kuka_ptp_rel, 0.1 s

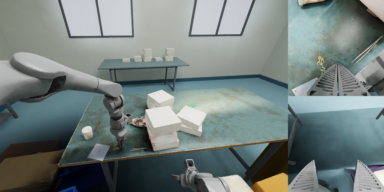R joints -67 0 0 -102 -1 -55 1, 438 -224 -193, 50 1 -87, 1 -100 0, 119. L joints -48 25 129 -75 -115 58 5, 517 167 17, 0 0 -100, -63 -78 0, 0. Base. Camera 44 27 655, 86 0 -50, -1 -100 0

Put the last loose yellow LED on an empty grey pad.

R: GRIP(119.3)
L: PTP_REL {A1 -0.57, A2 0.04, A3 0.47, A4 -0.78, A5 4.26, A6 0.00, A7 -3.93}
